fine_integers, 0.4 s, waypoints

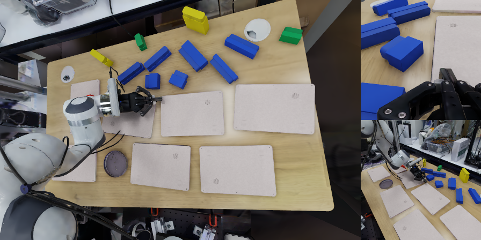R 603 97 39, 21 -88 -42, -98 -19 -9, 2. Camera 459 -199 700, 9 28 -95, 7 -96 -28
60259,9662,3912,16725,-14608,11587,226

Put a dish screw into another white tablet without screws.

61490,9748,2908,16795,-14493,11895,27
